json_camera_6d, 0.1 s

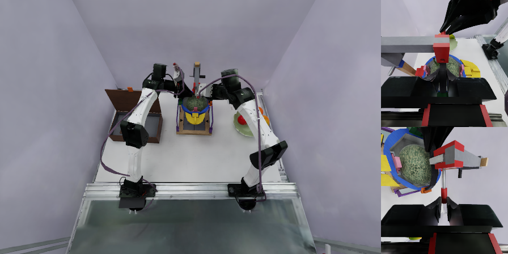R 123 -193 838, -49 -28 83, 7 -96 -28, 16. L -2 -187 871, 98 11 14, -2 87 -49, 18. Camera 973, 2 -50 -87
{"right": {"position": [0.123, -0.193, 0.838], "rotation": [-0.871, 0.075, -0.485, 0.072, -0.958, -0.278], "gripper": 0.016}, "left": {"position": [-0.002, -0.187, 0.871], "rotation": [0.177, -0.480, -0.859, -0.024, 0.871, -0.491], "gripper": 0.018}}

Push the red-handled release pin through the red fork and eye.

{"right": {"position": [0.125, -0.193, 0.835], "rotation": [-0.870, 0.084, -0.485, 0.067, -0.956, -0.285], "gripper": 0.000}, "left": {"position": [-0.001, -0.187, 0.871], "rotation": [0.176, -0.480, -0.860, -0.026, 0.871, -0.491], "gripper": 0.000}}
